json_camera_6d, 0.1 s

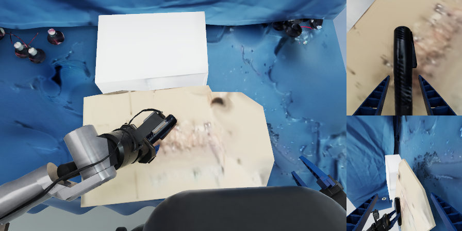R 349 147 738, -44 -70 56, 16 56 82, 100. L -70 74 805, 37 -8 93, 69 69 -21, 55. Camera 899, 0 -30 -96
{"right": {"position": [0.349, 0.147, 0.738], "rotation": [0.884, -0.448, 0.133, 0.159, 0.556, 0.816], "gripper": 0.100}, "left": {"position": [-0.070, 0.074, 0.805], "rotation": [0.627, -0.715, -0.309, 0.688, 0.694, -0.211], "gripper": 0.055}}

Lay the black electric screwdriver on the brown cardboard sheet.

{"right": {"position": [0.348, 0.147, 0.738], "rotation": [0.885, -0.447, 0.134, 0.157, 0.556, 0.817], "gripper": 0.101}, "left": {"position": [-0.072, 0.076, 0.801], "rotation": [0.628, -0.716, -0.307, 0.688, 0.694, -0.211], "gripper": 0.055}}
